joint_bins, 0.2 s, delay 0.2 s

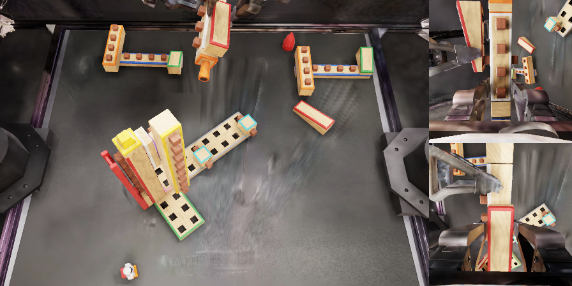R joints -18 12 -25 -4 81 76, 172 -5 306, 17 34 -93, -4 -94 -35, 31. L joints 45 5 11 -67 53 3, 226 15 281, -23 -87 -44, 17 41 -90, 31. Camera -254 2 729, 41 0 -91, 1 -100 0

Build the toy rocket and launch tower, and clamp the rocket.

128 129 129 128 126 128 0 128 128 128 128 128 128 0
